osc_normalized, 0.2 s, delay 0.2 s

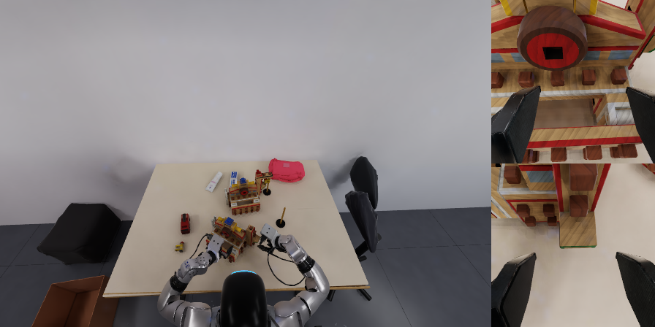R 310 -84 110, 35 62 -70, 87 -49 0, 61. L 291 85 117, 73 -47 -49, -53 -85 2, 66. Camera -61 -8 1004, 70 1 -72, 2 -100 1

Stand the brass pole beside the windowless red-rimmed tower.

[0.012, -0.113, 0.047, 0.029, -0.040, -0.178, -0.23, -0.003, 0.000, -0.004, -0.008, 0.007, 0.001, -0.64]
